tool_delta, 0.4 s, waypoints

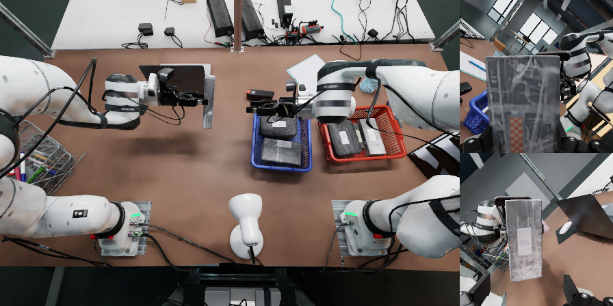R 56 655 410, -97 19 15, 24 68 69, 89. L -102 649 441, 99 14 -3, 7 -65 -75, 72. Camera 933, -2 95 32, 100 2 0

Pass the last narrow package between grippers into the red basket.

R498495534499504502501 L510502531491514492460
